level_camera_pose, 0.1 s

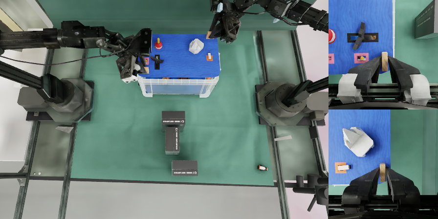R 170 662 509, -51 86 1, 1 -1 100, 10. L -80 655 357, 50 87 -1, 0 -1 -100, 10. Camera 873, -1 95 30, 100 1 0
R542666377449586501501499600010 L480664339550587499500499400010

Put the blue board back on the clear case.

R543668375449586500501501600000 L480667338549587499499499400000
